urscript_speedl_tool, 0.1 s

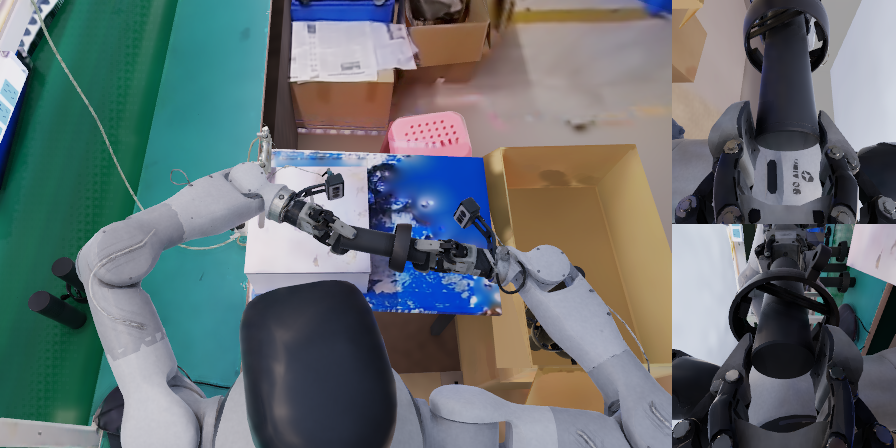R 151 856 364, -98 -3 19, -3 100 0, 52. L 20 852 388, 88 3 -47, 3 -100 0, 52. Camera 1181, -1 90 44, 100 1 0

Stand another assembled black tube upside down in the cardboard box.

speedl(in_tool([0.000, 0.000, 0.000, 0.00, 0.00, 0.00]), a=5) # right
rq_move(191) # right
speedl(in_tool([0.000, 0.000, 0.000, 0.00, 0.00, 0.00]), a=5) # left
rq_move(185) # left
